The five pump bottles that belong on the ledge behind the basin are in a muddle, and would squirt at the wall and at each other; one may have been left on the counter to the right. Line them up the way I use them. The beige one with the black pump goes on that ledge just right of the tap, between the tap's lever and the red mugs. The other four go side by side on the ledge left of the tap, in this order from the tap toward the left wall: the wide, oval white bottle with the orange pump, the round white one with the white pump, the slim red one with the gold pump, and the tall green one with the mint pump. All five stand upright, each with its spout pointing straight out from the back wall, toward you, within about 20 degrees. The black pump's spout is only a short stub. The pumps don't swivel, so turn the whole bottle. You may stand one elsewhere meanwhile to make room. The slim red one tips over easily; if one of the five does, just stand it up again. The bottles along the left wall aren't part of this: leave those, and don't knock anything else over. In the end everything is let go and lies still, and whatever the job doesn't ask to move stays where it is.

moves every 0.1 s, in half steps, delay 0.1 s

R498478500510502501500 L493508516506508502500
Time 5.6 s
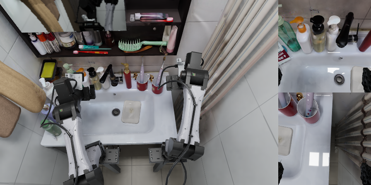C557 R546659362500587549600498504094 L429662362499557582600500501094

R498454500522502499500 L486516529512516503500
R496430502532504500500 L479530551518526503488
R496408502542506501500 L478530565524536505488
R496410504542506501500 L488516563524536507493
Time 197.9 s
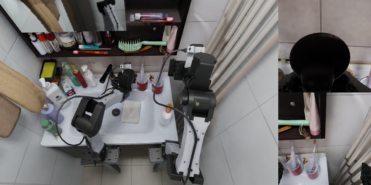C557 R544616362507538592600500492094 L478694412495539592600500505044

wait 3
L502498508502498500490
L501498514
L501500520502496500490
L501504520500494500490
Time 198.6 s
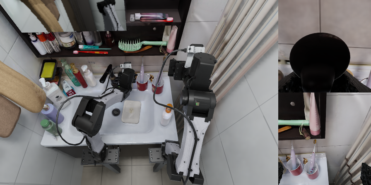C557 R544616362507538592600500492094 L478693414495538592600500506044

L497510514
L498514506
L496518500
L496520500
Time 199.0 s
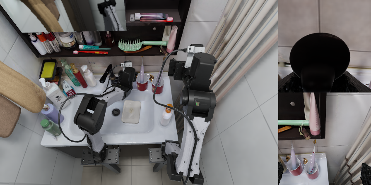C557 R544616362507538592600500492094 L478693416494538592600500507044

L498522500
L498524500
L496524498
L496522498
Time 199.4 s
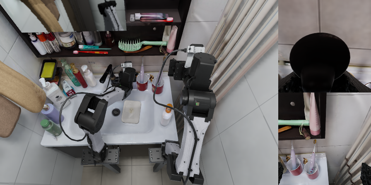C557 R544616362507538592600500492094 L478695416493540592600500507044

L496518498
L496518498
L496518496
L496518496
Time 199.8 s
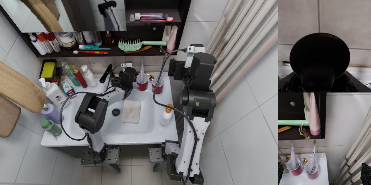C557 R544616362507538592600500492094 L478695416493539592600500507044

L496518496
L496518496
L496516496
L496512496
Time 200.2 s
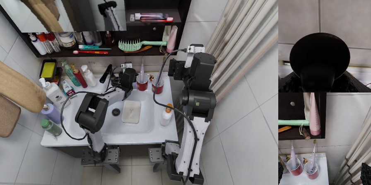C557 R544616362507538592600500492094 L478697416493539592600500508044

L498504498
L500504498
L500504498
L500504498
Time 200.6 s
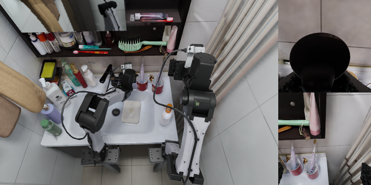C557 R544616362507538592600500492094 L478697416492538592600499508044

L500504498
L500504498
L500504498
L500504498
L500504498
L500504498
L500504498498502500530
L500504498498502500530
L500506498498502500519
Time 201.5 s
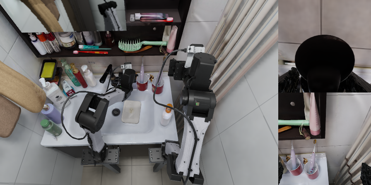C557 R544616362507538592600500492094 L478697416493537593600499508063

L500510496
L498512496
L500510496
L500508496
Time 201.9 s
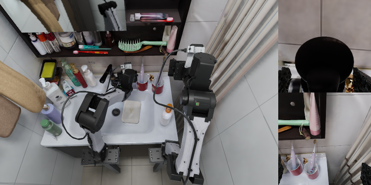C557 R544616362507538592600500492094 L478697416492537593600499509072

L502508496
L502506496
L502506498
L502504498
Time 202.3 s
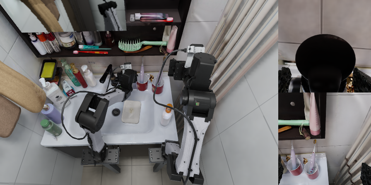C557 R544616362507538592600500492094 L478697416493537593600499508072

L500504498
hold
hold
hold
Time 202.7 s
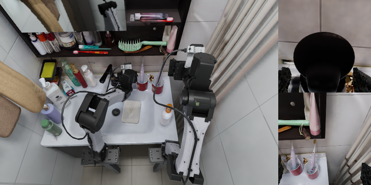C557 R544616362507538592600500492094 L478698416493538592600499508072

hold
hold
hold
L501492484
L504486470
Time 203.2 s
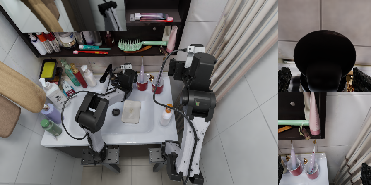C557 R544616362507538592600500492094 L478698415493539592600499508072

L505478452
L507462444
L515462449504506498500
L519472455504512500500
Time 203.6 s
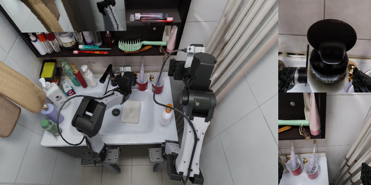C557 R544616362507538592600500492094 L477697409494540592600499507072

L520486459504520502500
L531496458502532502500
L543490456504544502500
L553476459510552499500
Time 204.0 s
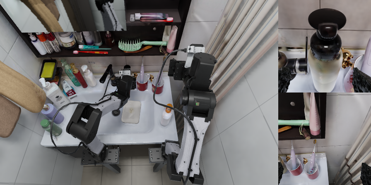C557 R544616362507538592600500492094 L479698401504542590600499496072

L556468461512556499493
L560464462514558497493
L558462465516560497491
L558464463516562497495
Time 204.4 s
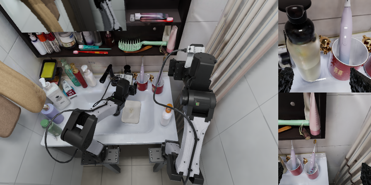C557 R544616362507538592600500492094 L485698395524543587597498474065

L560466464516562497493
L562466462516564497495
L565466460516564497493
L563466458516564497495
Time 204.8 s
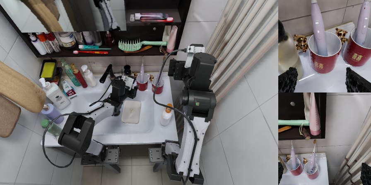C557 R544616362507538592600500492094 L491698390547542578586496450056

L563470454516564497500
L561472452514564497500
L559476449514564497500
L557480449512564497500
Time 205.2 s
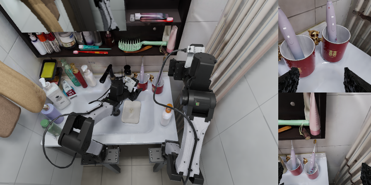C557 R544616362507538592600500492094 L499696384568539563569496428053

L557482451510566499500
L557486453508566498500
L557488453506564498500
L553492449504564498500
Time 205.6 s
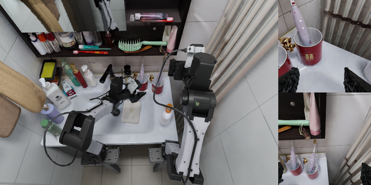C557 R544616362507538592600500492094 L506695377583537542546497411053

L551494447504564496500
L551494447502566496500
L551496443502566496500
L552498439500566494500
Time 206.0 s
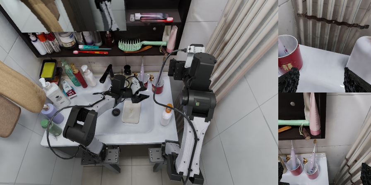C557 R544616362507538592600500492094 L513694372591536519521497402053

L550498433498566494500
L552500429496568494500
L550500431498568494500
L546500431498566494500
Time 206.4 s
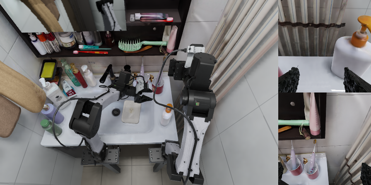C557 R544616362507538592600500492094 L520694367593535493493498400053

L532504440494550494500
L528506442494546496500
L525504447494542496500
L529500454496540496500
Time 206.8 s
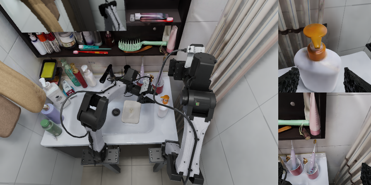C557 R544616362507538592600500492094 L525694362590535473471501404053

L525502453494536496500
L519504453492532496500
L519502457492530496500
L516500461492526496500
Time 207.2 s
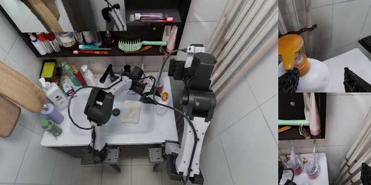C557 R544616362507538592600500492094 L529695359584537461457504410053

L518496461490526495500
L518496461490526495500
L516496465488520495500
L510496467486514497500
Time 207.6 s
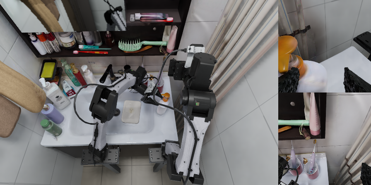C557 R544616362507538592600500492094 L531696357580538454448506415053

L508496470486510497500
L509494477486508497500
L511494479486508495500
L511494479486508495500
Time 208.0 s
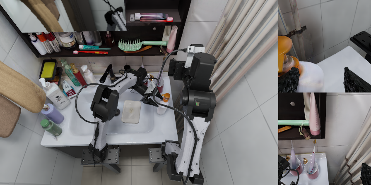C557 R544616362507538592600500492094 L531696356579537452446505416053

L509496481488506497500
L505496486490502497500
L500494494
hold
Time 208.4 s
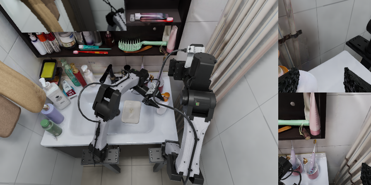C557 R544616362507538592600500492094 L532695353578534448444502417053

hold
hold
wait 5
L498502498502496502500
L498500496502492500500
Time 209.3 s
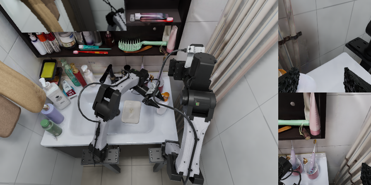C557 R544616362507538592600500492094 L532695353579533448444501417053

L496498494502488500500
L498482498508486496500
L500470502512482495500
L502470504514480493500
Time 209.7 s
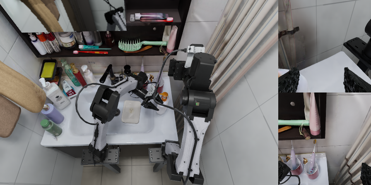C557 R544616362507538592600500492094 L530698350581533451449496414053

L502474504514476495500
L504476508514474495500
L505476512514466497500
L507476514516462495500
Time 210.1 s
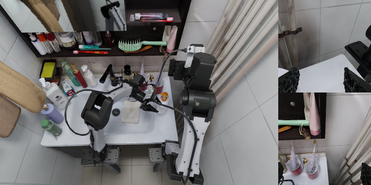C557 R544616362507538592600500492094 L528697347586532460459495409053

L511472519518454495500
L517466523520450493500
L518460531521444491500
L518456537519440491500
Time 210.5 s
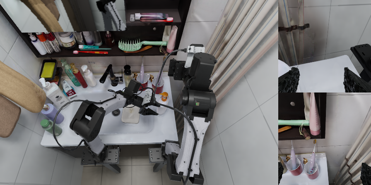C557 R544616362507538592600500492094 L527698345591535477477495403053

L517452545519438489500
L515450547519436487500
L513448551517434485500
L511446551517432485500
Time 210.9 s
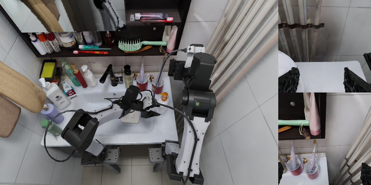C557 R544616362507538592600500492094 L528698345593536496498496400053

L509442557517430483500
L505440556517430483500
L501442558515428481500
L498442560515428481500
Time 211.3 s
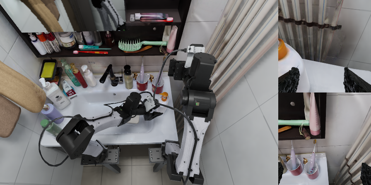C557 R544616362507538592600500492094 L530697347590538523526498403053

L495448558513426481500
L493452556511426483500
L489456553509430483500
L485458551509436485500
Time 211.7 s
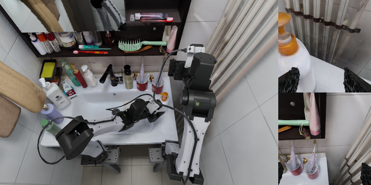C557 R544616362507538592600500492094 L531699349581540544549498413053

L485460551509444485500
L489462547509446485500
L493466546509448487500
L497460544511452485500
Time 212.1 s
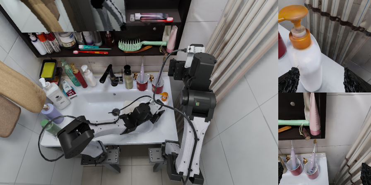C557 R544616362507538592600500492094 L530701351571542556563498422053

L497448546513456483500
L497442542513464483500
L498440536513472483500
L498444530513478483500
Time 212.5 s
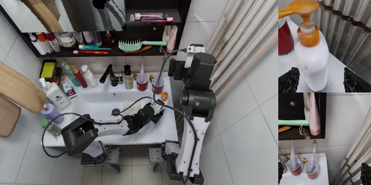C557 R544616362507538592600500492094 L529701354563542565572499431053

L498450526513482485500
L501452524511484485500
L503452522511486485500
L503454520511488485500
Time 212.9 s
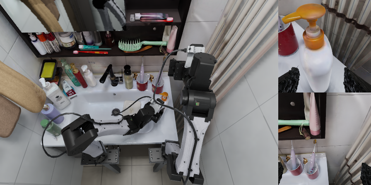C557 R544616362507538592600500492094 L529700355561540568575499434053

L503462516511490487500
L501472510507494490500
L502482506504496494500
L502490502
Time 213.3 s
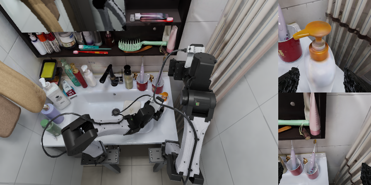C557 R544616362507538592600500492094 L529696357560535572577498437053

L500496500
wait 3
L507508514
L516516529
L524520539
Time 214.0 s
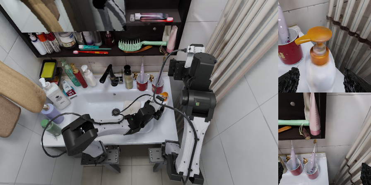C557 R544616362507538592600500492094 L530695358560533573578498437053

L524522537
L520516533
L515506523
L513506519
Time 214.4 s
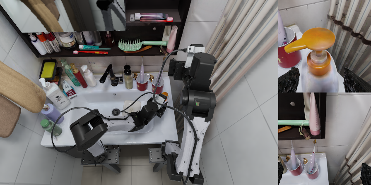C557 R544616362507538592600500492094 L533698363559534573579497438053

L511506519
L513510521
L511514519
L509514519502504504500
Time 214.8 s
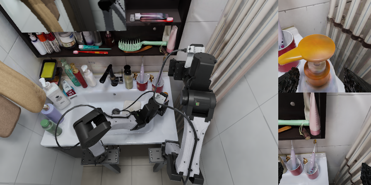C557 R544616362507538592600500492094 L535698365559533573579496438053

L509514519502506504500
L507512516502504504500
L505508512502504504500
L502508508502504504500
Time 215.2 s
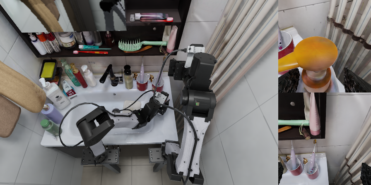C557 R544616362507538592600500492094 L537699367559533573579496438053

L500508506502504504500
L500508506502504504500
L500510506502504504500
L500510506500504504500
